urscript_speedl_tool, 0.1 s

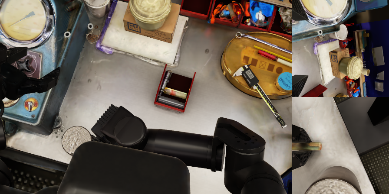R -97 1141 200, -1 100 -1, -78 0 62, 15. L -263 886 383, 46 58 67, 84 -4 -54, 103. Camera 1156, 0 95 30, 100 0 0

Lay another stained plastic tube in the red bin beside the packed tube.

speedl(in_tool([-0.009, -0.006, -0.087, 0.00, 0.01, 0.02]), a=5) # right
rq_move(232) # right
speedl(in_tool([0.000, 0.000, 0.000, 0.00, 0.00, 0.00]), a=5) # left
rq_move(0) # left
